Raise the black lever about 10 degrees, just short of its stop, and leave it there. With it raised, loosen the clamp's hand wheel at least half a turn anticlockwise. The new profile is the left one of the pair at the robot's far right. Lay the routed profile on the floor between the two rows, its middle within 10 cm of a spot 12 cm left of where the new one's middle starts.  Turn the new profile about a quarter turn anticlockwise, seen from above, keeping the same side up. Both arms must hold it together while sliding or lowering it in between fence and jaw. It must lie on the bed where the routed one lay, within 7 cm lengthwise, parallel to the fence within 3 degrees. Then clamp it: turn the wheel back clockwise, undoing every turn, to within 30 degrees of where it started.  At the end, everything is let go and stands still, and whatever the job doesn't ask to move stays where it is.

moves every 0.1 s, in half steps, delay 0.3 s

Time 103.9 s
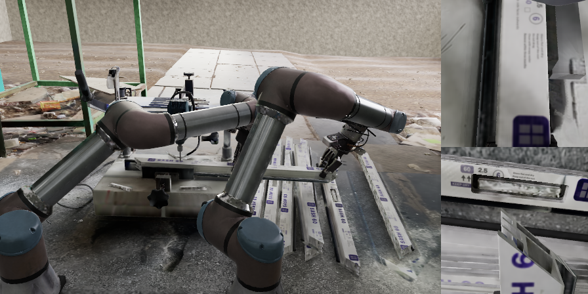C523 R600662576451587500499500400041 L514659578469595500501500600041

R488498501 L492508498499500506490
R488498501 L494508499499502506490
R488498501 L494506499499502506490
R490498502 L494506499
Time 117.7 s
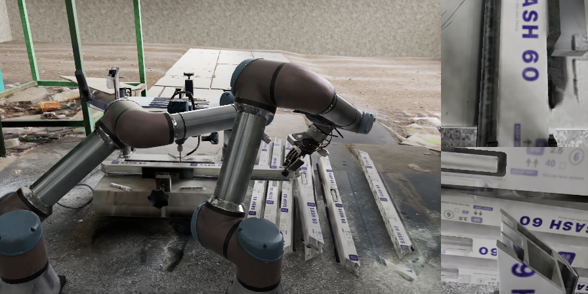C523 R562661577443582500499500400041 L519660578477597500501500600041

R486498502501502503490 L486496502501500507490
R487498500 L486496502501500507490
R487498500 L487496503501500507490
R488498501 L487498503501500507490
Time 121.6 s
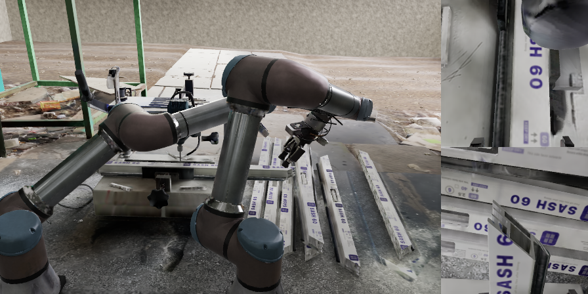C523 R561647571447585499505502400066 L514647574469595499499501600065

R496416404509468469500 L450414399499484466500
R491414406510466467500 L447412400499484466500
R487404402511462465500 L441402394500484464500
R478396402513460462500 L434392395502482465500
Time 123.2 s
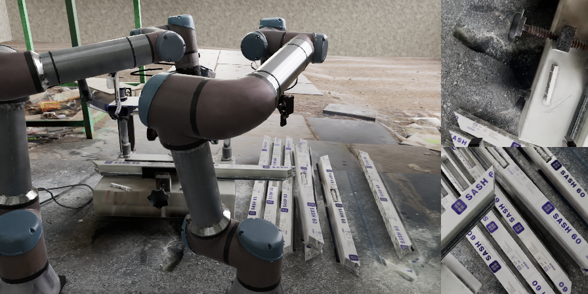C523 R543595532510599506570497429077 L480594532515599499472506596069

R402380476518454455507 L394382461503482495500
R426408483513464466500 L420410471502486496500
R450436488510476476500 L445438481502490496500
R474464494506486487500 L467464490
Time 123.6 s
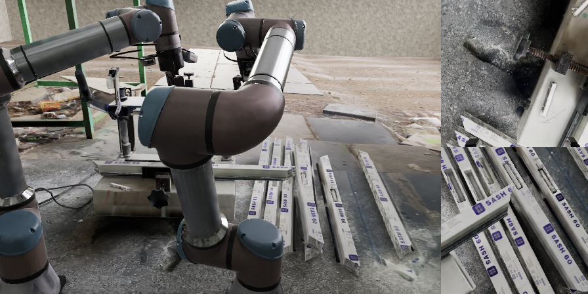C523 R530579529528594517582485445084 L466579527518598501465506593073

R488482496504494493500 L482482496
R496490498 L492490498
R500494500 L496494500
L497496501
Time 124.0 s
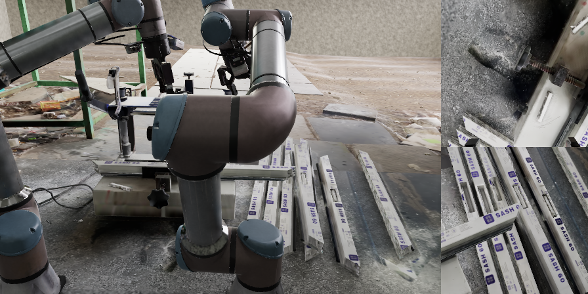C523 R524572527535591524586479453087 L460572524519598502461506592073

hold
hold
hold
L470468489500496500500
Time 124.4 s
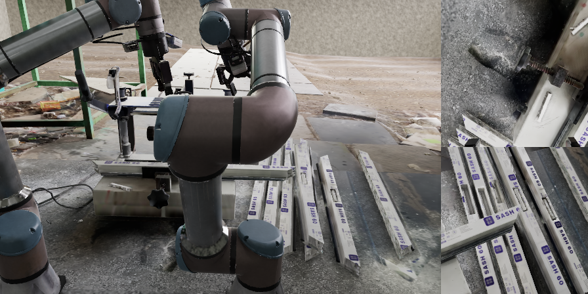C523 R523571527536590525586479454087 L459571524519598502461506592073

L440434477499492497500
L411400467500486496506
L391378459500482496506
L382368454501480494508
L406398464500486496508
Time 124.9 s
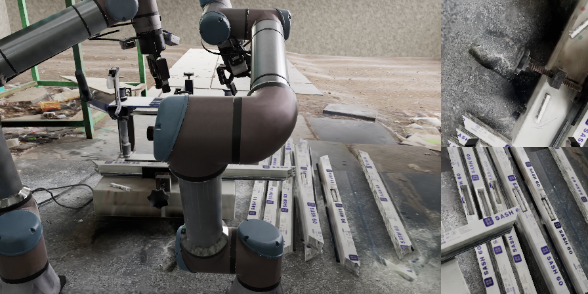C523 R524571527536590525586479453087 L456568523519598503459506591073

L404396463502484496500
L400392463502484496500
L391380459503482495500
L381370456501482494500
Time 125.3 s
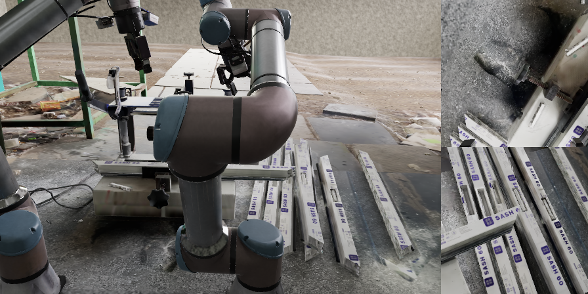C523 R524571527536590525586479453087 L442552518522598505452507588080

L408398465500486496500
L406396464500486496500
L402392462500484496506
L394382461500482496506
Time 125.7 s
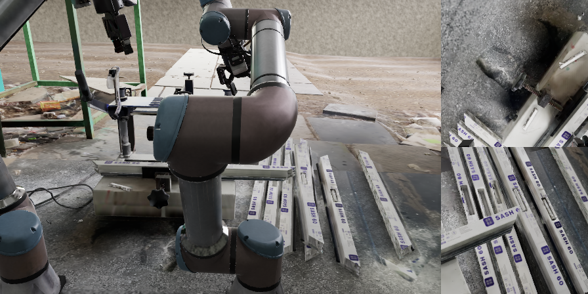C523 R524571527536590525586479453087 L429537513523597507446507584081

L415406469500486496506
L440436477501490498506
L467466486
L486484493
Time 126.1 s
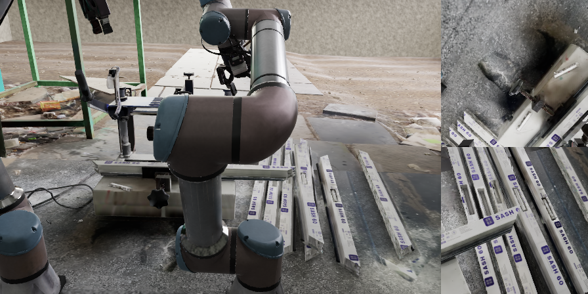C523 R523571527536590524586479453087 L419526510525597509442508581083

L495494497
hold
hold
hold
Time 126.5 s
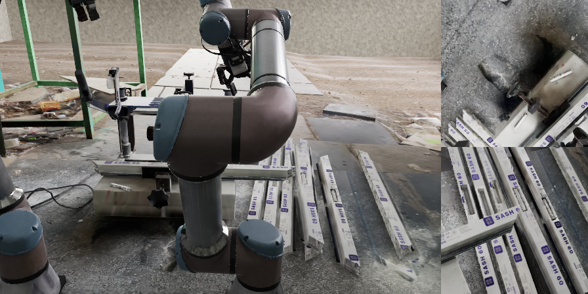C523 R523571527536590524586479453087 L413520507525596510439508579087

L504502502
hold
hold
hold
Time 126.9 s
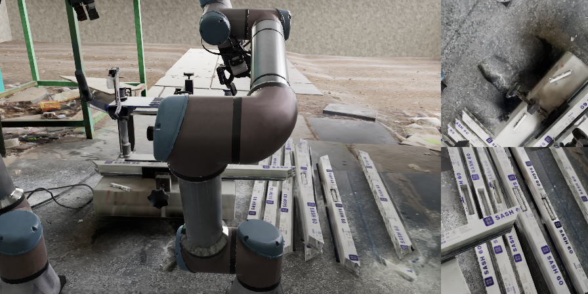C523 R523571527536590524586479453087 L413520507525596510439508579087

hold
R490510506497498501500
R463534524495494502500
R421572546487488503500
R369616566481480502500
R312664572475474501500
R338640556480478499500
R300672539477474497500
R349630521484480496500
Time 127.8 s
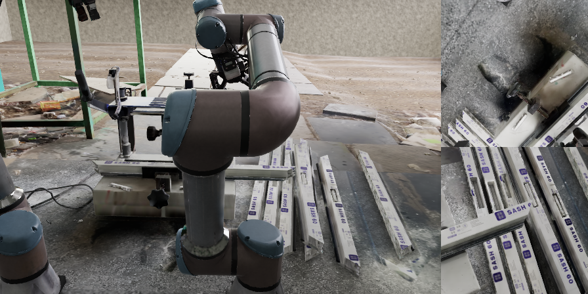C523 R513581533533592521589477460087 L413520507525596510439508579087

R308666500479474494500
R275698472477470488500
R312666469480476490500
R293690439480472486500
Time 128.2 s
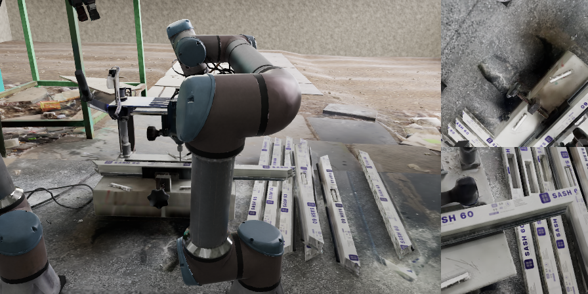C523 R494597538532593517592474470087 L413520507525596510439508579087

R351640445486480488500
R341658420485478486500
R345662403486478484500
R354660394487478485500
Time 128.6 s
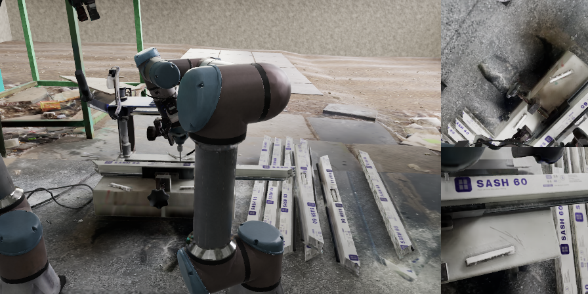C523 R470619535535593512593467483087 L413519507525596510439508579087

R382634405489480486500
R420592431494486490500
R454556457496492494500
R476530477
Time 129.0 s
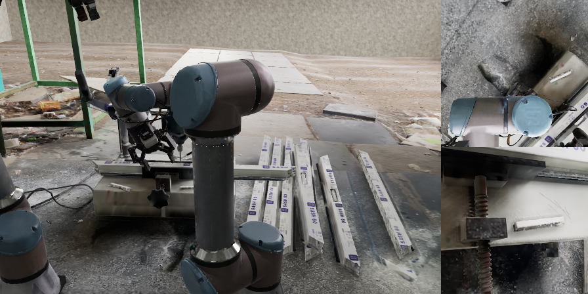C523 R449640523540591510592460495087 L413519507525596510439508579087

R490514488
R496508496
R499504497
hold
